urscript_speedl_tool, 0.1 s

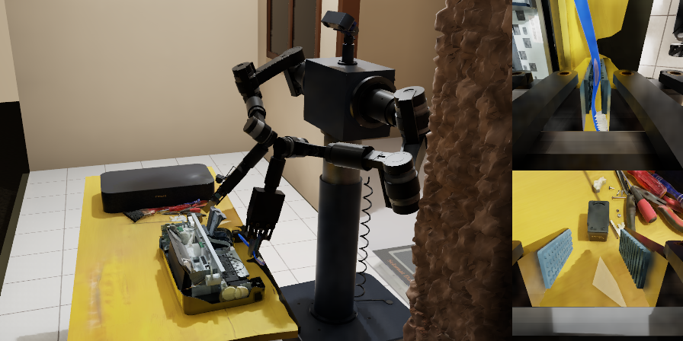R -168 800 1820, -62 77 15, 23 0 97, 46. L -10 830 1534, -25 97 -8, 92 26 31, 6. Camera 873, 0 34 94, 100 0 0

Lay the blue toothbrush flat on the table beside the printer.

speedl(in_tool([0.000, 0.000, 0.000, 0.00, 0.00, 0.00]), a=5) # right
rq_move(108) # right
speedl(in_tool([-0.001, 0.003, 0.017, 0.00, 0.00, 0.00]), a=5) # left
rq_move(248) # left
